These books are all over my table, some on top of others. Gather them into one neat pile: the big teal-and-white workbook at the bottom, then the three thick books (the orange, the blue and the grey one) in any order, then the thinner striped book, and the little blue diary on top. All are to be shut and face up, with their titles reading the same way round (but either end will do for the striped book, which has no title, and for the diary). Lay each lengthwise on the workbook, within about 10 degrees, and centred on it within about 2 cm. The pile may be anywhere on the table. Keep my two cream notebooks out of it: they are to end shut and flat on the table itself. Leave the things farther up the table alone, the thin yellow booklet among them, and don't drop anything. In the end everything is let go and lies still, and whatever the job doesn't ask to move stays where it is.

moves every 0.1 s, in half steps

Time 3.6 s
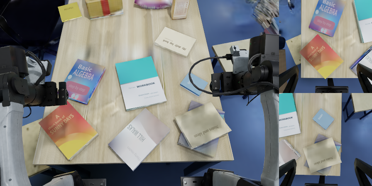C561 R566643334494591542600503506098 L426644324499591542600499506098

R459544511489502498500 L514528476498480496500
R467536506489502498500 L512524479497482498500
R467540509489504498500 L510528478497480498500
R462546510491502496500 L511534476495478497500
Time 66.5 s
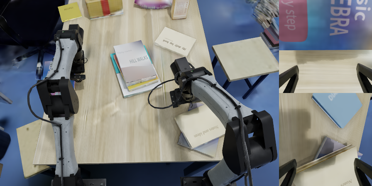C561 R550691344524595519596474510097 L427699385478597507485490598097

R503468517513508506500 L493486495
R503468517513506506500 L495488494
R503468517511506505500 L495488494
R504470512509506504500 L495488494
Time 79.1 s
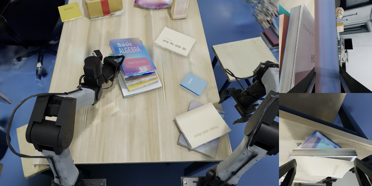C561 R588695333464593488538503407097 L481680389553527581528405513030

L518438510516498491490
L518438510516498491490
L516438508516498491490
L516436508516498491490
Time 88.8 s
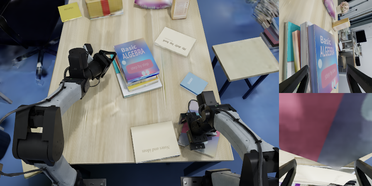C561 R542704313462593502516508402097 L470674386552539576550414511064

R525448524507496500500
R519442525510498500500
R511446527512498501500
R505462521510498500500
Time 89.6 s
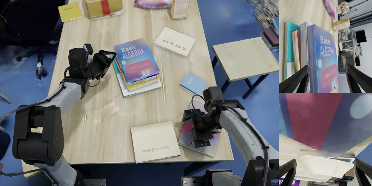C561 R545697314462593503517510402097 L470674386552539576550414511064

R503484517
R503488514
R503494507
R501498503
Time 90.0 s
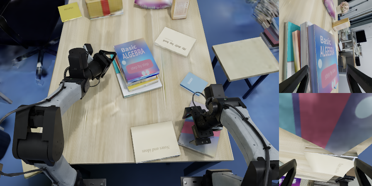C561 R545695316462592505517512402097 L470674386552539576550414511064

hold
hold
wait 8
R517496507506496502485 L519492486505512511534
R535490512512492503485 L537484474508526520534
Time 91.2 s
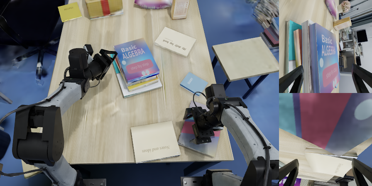C561 R547695316462592506517513402087 L470676384552542574551415512089

R548488518518488505492 L554472464515538527516
R548484518522482507500 L566452463524546529500
R544484518523478509500 L576444463531552529500
R544484518525476510500 L579448459531554529500
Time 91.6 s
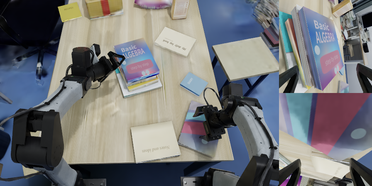C561 R555693319461591512519520404082 L476674379559547566562421501097

R542484517525476510500 L575458457529554529500
R542484517525476510500 L575462457529554529500
R543484519528476509500 L577462458531554529500
R541484521529476508500 L577464458532554527500
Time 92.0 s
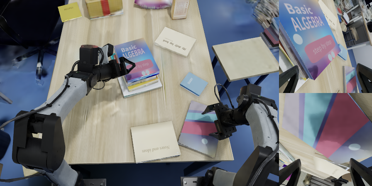C561 R564691321456588518524530408082 L485673372567553553570431480097

R540486520529476508500 L574468459532554527500
R540486520530476506500 L573472457534554525500
R539488517530478506500 L571478459532554524500
R539490517530480506500 L571486459529554525500
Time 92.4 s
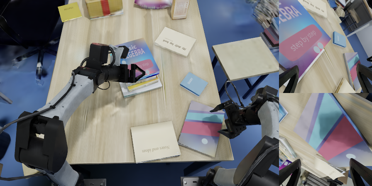C561 R572689323453585524530541414082 L494671366571558540570444457097

R535492516533480505500 L571494459527554524500
R533492515534480506500 L572506462527554524500
R528492512539482507500 L568524464523554523500
R527492514543482508500 L568534464522554525500
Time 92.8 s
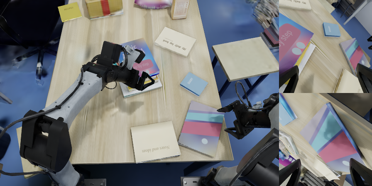C561 R580688324449579533535555424082 L504671358573564526561459432097

R522492510546484507500 L566538467522554525500
R519494508548484508500 L566538467522554525500
R517496504552486506500 L563542468523554523500
R512500501553488507500 L562546470523554523500
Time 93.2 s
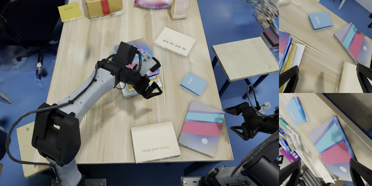C561 R585687325446571545536568436082 L512675353570570514547469417097

R509504494553488504500 L562550470521554522500
R510506490551490503500 L562552470521554522500
R515512486548492501500 L560554468521554522500
R517516482546492500500 L560556468521554522500
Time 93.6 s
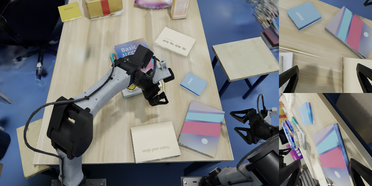C561 R590688323444560558537580453082 L520681349564577501527480406097

R520522475541494497500 L559558470521554522500
R523526470539494495500 L557560469521554522500
R522530464535494495500 L556560468520554521500
R525536464533494494500 L557560466520554521500
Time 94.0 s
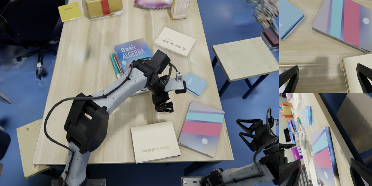C561 R596692317444551566538586466082 L529688344555583492503489401097

R526538465534496489500 L553558468519552518500
R529534469532496488500 L546556471518548517500
R526526476531498487500 L539550475514540515500
R523520484528498488500 L532542481514534512500
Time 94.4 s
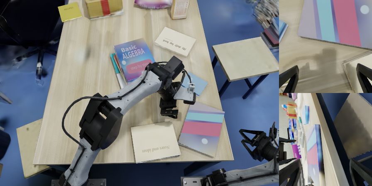C561 R601699310444544571539589476082 L537694340545588488481496402097

R518516488525500488500 L527538482510528510500
R516514491521502490500 L524534482508524510500
R512510493519504494500 L521532483506520509500
R509508497518504495500 L518532484504518508500
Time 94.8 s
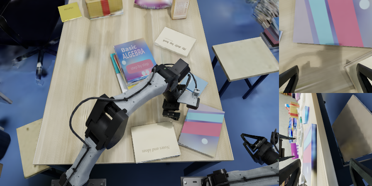C561 R603703307446540574543589484082 L540696339540591487470500405097

R508508496515504496500 L517532482504516508500
R508508496514504497500 L518532484503516507500
R509508494514506497500 L520532482503516507500
R507504497511506498500 L517528482501514506500
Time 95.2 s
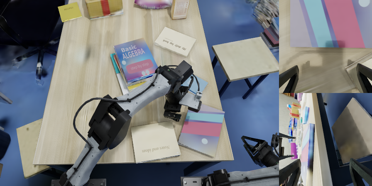C561 R604705306447537576544589488082 L541698338538592487465502406097

R503500502508504498500 L513526485501510506500
R502496504507504500500 L509522487499508504500
R501496506507504500500 L508522488499506504500
R499496504506504502500 L509522487499506504500
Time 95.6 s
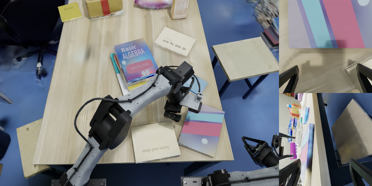C561 R605705306447537576545588489082 L542698338537592487463502407097

R499496504506504502500 L509522487499506504500
R498498503505504503500 L508518488498506503500
L505512493
hold
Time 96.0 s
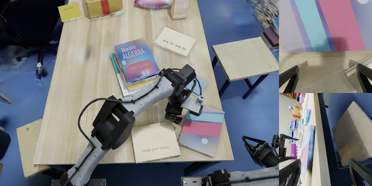C561 R605705306448535578545589490082 L543701336535592486461501408097

R496498499
R496500499
R494500498
R494500498
R494500498
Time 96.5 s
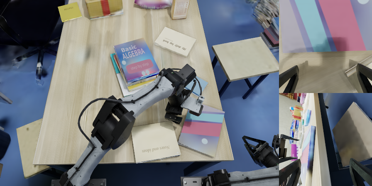C561 R605705306448534578545589490082 L543701337535592486461501408097

R496500499
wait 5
L500516500
L500534500
L499546497
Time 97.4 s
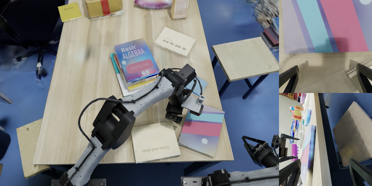C561 R605705306448534578544589490082 L544702337537592487461503408097

L494556491
L491552489494498505500
L492544487495498504500
L496536488
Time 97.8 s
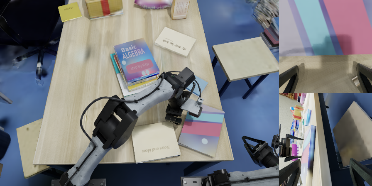C561 R605705306448534578544589490082 L544707338537592487461503408097

L497534486497498505500
L507532483497498505500
L514532480497498505500
L536524472497492505500
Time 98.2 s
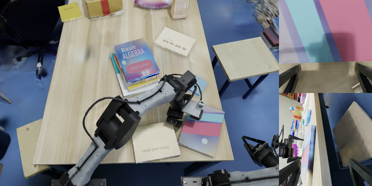C561 R605705306448534578544589490082 L546710335535592485460501408097

L554510467499488502500
L569502467500484500500
L575502461500482500500
L576500463497482501500
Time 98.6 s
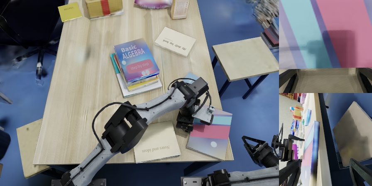C561 R605705306448534578544589490082 L556710330536592487464501407097

L574500466497480501500
L559502475497484501500
L541500482499486502500
L527498492499490502500
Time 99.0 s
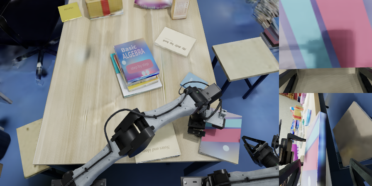C561 R605705306448534578544589490082 L565710325536592488468500405097

L519498496500494500500
L513500499
L508500498
L507500497
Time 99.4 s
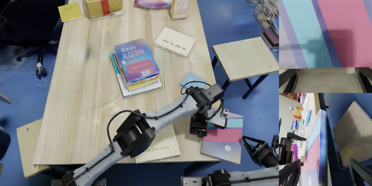C561 R605705306448534578544589490082 L566710325536592488469500405097

L507500497
L483492503
L467486509
L458482508
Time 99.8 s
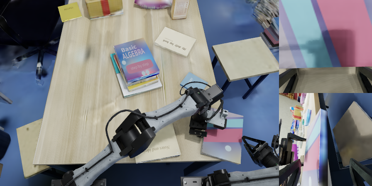C561 R605705306448534578544589490082 L566711325537592489470500405097

L452464511
L446448519
L458438522
L475428519
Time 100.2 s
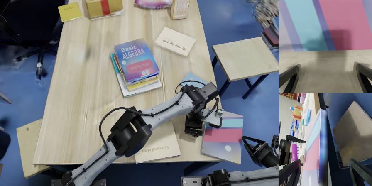C561 R605705306448534578544589490082 L560709325534593487471498404097

L488438511503500495500
L498444513506500492500
L500450514507500490500
L498452513506500492500
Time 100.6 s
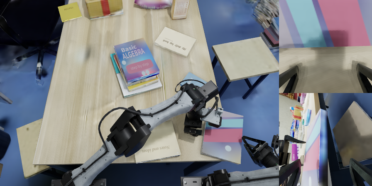C561 R605705306448534578544589490082 L559707325533593487471497404097

L497452512506500492500
L497452512506500492500
L497456512506500492500
L495472511
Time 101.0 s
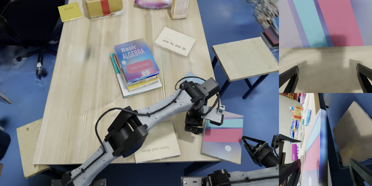C561 R605705306448534578544589490082 L560701326537592489471501404097

L492496504
L493514500
L493516495
L495516494
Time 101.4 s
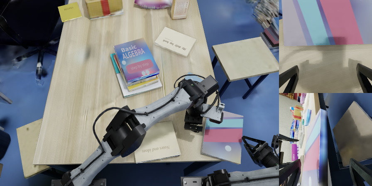C561 R605705306448534578544589490082 L559700327537592490471501404097

L496514495
L499508497
L501504498
L501504498
L500504500
L502504501
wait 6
R483500503 L482496505499496502500
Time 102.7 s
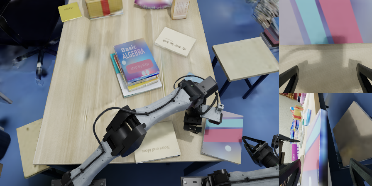C561 R605705306448534578544589490082 L558701327536593489471500404097

R464500507500502500500 L462490510499492504500
R451500512 L443484512498488506500
R448496520 L439464519501484503500
R455494523 L441448523506482499500
